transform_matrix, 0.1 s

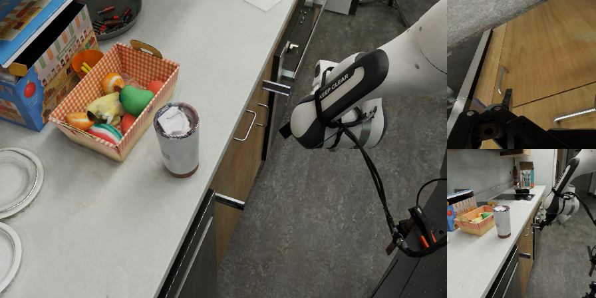R 558 -169 125, 39 -7 -92, 19 98 0, 88. Camera 274 493 1041, 35 -44 -83, -79 -62 0
matrix: -0.901 0.189 0.390 0.558 0.174 0.982 -0.073 -0.169 -0.397 0.002 -0.918 0.125; gripper: 0.088

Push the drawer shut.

matrix: -0.917 0.162 0.364 0.540 0.149 0.987 -0.062 -0.168 -0.369 -0.003 -0.929 0.125
